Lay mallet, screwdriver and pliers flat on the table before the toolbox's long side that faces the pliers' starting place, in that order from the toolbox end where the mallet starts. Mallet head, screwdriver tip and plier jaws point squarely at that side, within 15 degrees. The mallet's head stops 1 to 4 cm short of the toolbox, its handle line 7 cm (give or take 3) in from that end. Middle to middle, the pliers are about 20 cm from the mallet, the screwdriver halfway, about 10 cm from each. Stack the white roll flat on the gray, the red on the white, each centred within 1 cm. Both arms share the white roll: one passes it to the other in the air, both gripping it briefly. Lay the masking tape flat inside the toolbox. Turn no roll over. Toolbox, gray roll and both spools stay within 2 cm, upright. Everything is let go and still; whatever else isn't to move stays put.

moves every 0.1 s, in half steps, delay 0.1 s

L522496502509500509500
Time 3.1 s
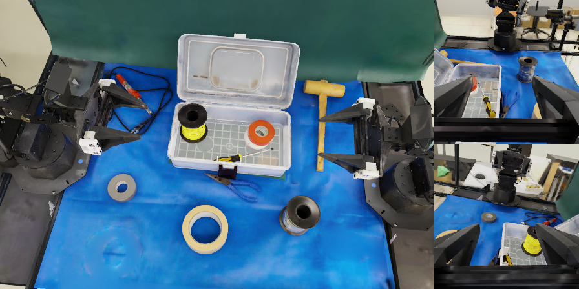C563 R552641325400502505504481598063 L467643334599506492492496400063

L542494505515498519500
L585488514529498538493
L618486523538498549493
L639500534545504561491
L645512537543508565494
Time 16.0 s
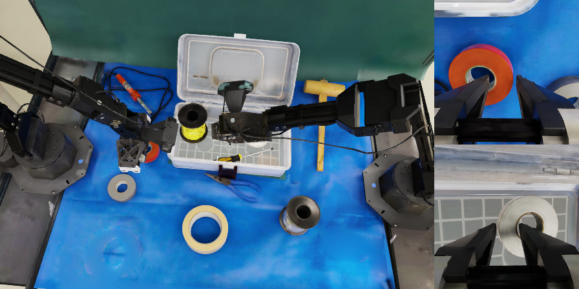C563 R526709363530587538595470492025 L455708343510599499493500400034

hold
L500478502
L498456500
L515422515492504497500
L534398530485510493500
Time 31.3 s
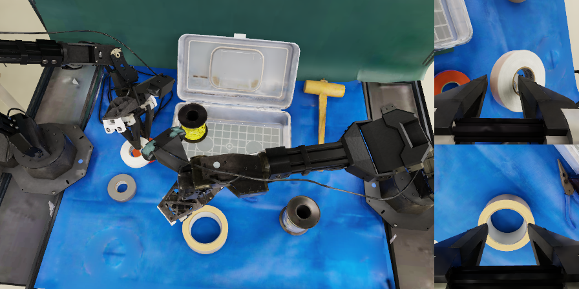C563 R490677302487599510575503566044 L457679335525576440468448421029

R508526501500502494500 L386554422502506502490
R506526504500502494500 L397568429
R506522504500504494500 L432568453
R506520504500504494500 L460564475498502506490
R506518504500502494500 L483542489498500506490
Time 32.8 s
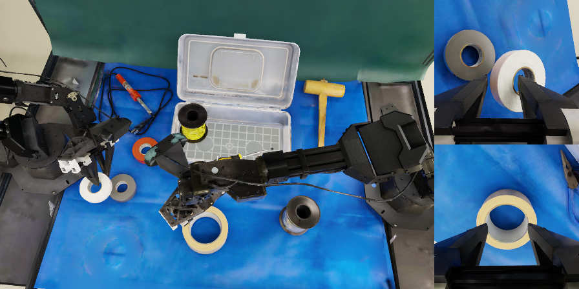C563 R491680301490599509576501565045 L435693320522577441465449421029

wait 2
L519510511
L536520521
L557532532
L569540539
L557544534
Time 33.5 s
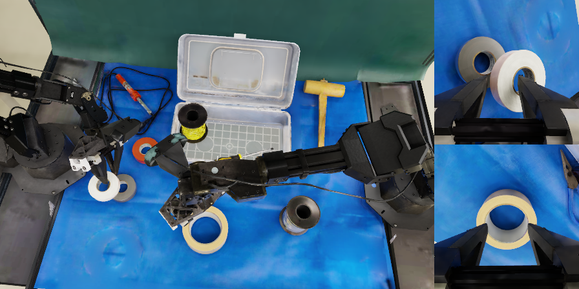C563 R492680301490599509576501565045 L441699323519577440463449422029

L540542523
L521528514
L513516509
L509504507
L506500506
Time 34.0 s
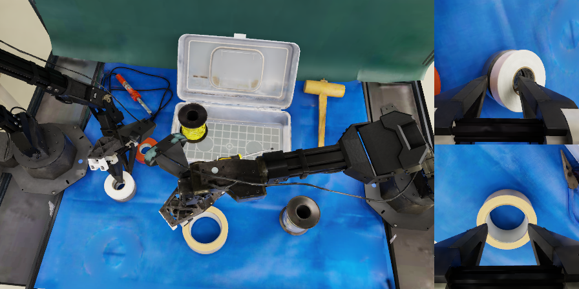C563 R491680301490599509576501565045 L445705325520577439464448422029

L506498506
L504498506
L504498506
L504500506
L504500504
L504500506
L504500504
L502498504
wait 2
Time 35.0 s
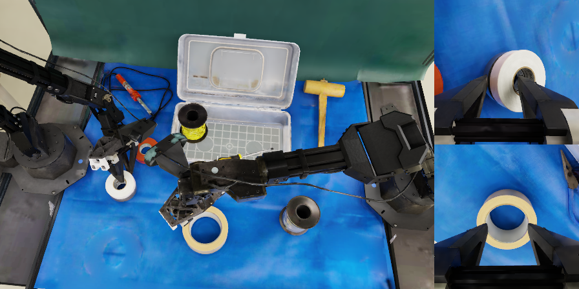C563 R491680301490599509576501565045 L446705326521577440465448422029

hold
hold
hold
hold
hold
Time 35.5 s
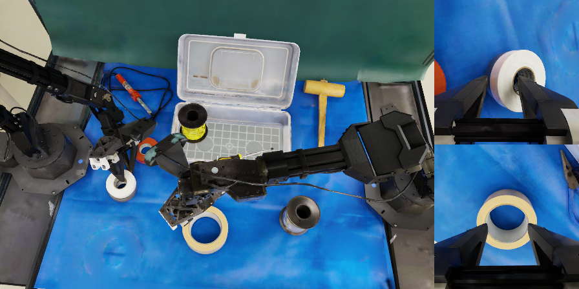C563 R491680301490599509576501565045 L446705327521578441465449421029

R499508484 L500500498500500500514
R497516466 L498498498500500500511
R495530434 L500498498500500500508
R495540406
R495536406 L493484511
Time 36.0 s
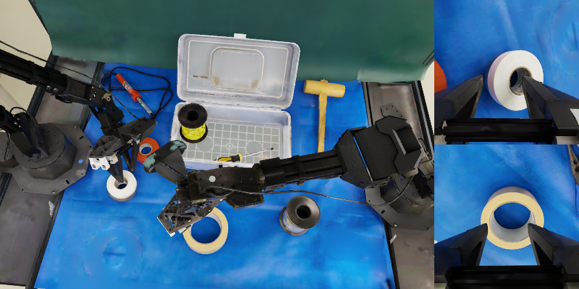C563 R491683296491599509577501564045 L446705327522578441465450421039

R496530422 L488466525
R499516458 L500424532504496504500
R499506482 L514392533508492505500
R500500494 L562392529515488507500
L602410529519486511500
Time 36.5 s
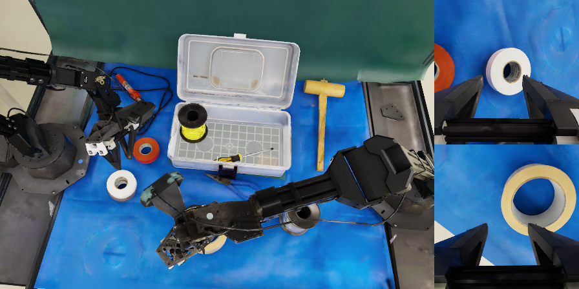C563 R490687284490599509576501565045 L449689333522580445473450417039

L634440524521484514500
L648460527521480516500
L657480531522476520500
L661488534522474522500
L663496532522474522493
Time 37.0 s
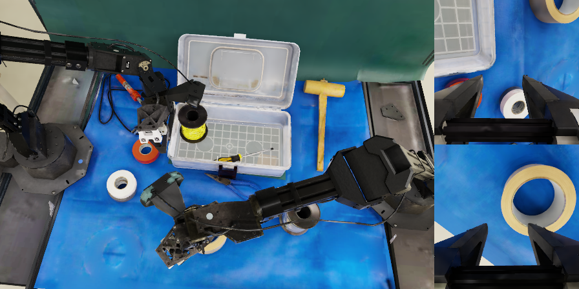C563 R490688284490599509576501565045 L477681339516590459494460409039

L663500532520474523493
L659508530516474523493
L657514529514474523500
L644534527511478519500
L632550524509482517500
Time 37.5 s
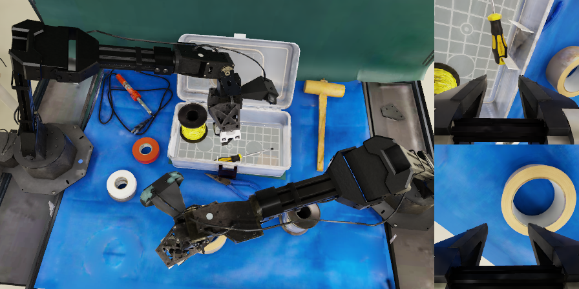C563 R490687284490599509576501565045 L514687347502596473525473407030

L589552515507486510500
L551546508504492504500
L526518502
L516496499504498496500
L514482499504500494500
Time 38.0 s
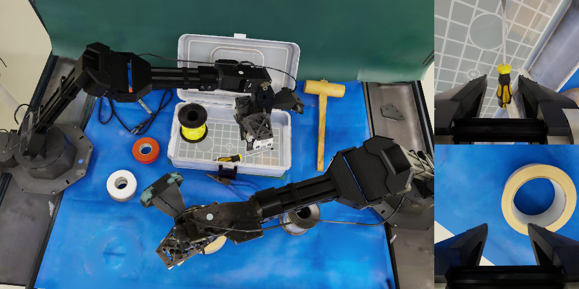C563 R490687284490599509576501565045 L524698349495597474533477408030

L512480497503500492500
L510480497501500492500
L510480497502500494500
L508480497502502494500
L506482498
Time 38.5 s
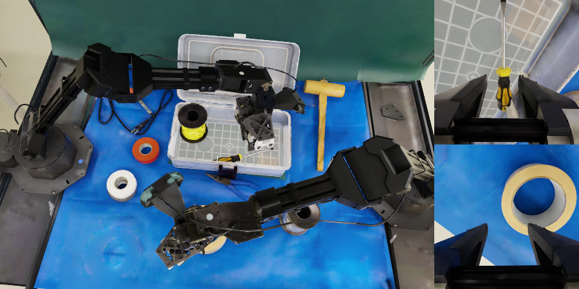C563 R490688284490599509576501565045 L525698349497597475533477408030

L504482500
L504484502
L502490502
L502494502
hold
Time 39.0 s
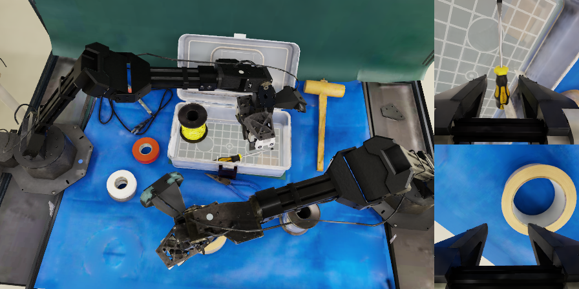C563 R490688284490599509576501565045 L526696349498597475532477408030

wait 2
R496518504 L500520498
R493536509 L500542496
R491562513 L495562490
R491578517 L491576485
R493570519 L489576485500500506500
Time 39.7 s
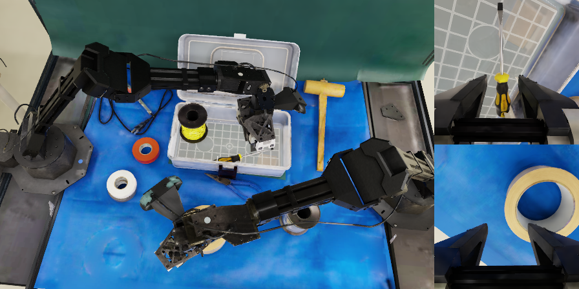C563 R489696284489599509575502566045 L527700348502597476532477408030

R495558518 L487574485499500508500
R495546520 L485560489499500508500
R497544518 L485546493499502510500
R499530516 L486536495499502508500
R501516514 L485534493499502508500
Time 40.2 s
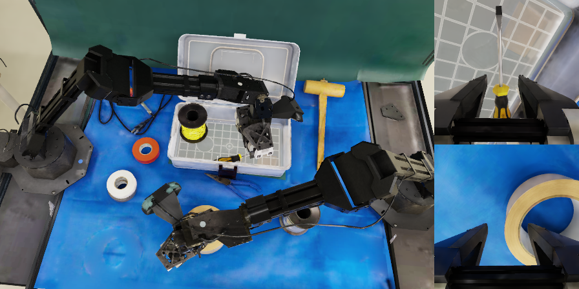C563 R487705285490599509576502566045 L527706347502597476532477408030

R501508512 L488530495499502508500
R501506512 L488530495499502508500
R501506514 L488526497498500506500
R501504514 L492516497
R501504510500502498461 L496508498500500502470
